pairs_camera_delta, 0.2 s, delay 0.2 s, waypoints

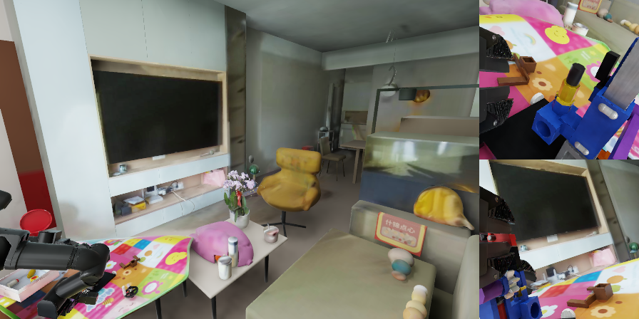R -795 570 1203, -2 -30 95, -30 91 28, 10. L -841 618 1363, 86 48 20, -43 87 -26, 17. Camera 1021, 0 -97 -24

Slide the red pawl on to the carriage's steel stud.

R: position x=-4 y=+0 z=-1 rotation rx=-0.5 ry=+0.2 rz=-0.8 grip=-10 | L: position x=+0 y=+0 z=+0 rotation rx=+0.0 ry=+0.1 rz=+0.1 grip=+1
